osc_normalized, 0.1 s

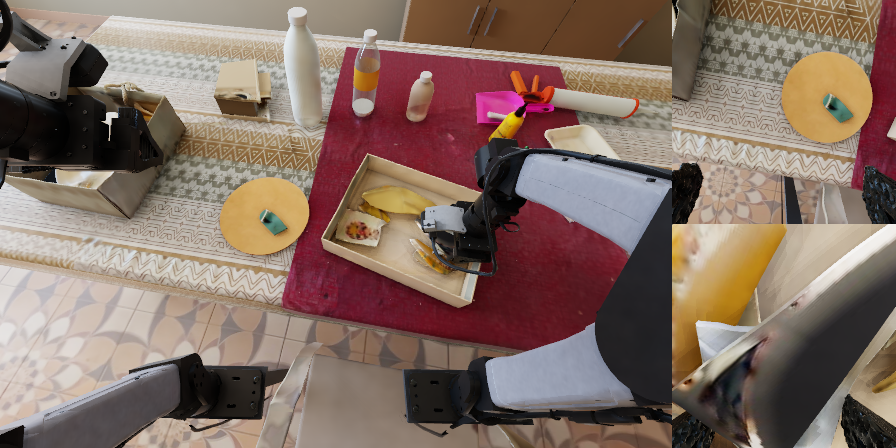R 279 -261 20, -1 0 -100, 99 -12 -1, 75. L 275 275 296, 45 -1 -90, 0 -100 1, 94. Camera 47 -3 556, 46 1 -89, 2 -100 0

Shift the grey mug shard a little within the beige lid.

[-0.003, 0.001, 0.020, 0.008, 0.010, 0.000, -0.56, 0.000, 0.000, 0.000, 0.000, 0.000, 0.000, -1.00]
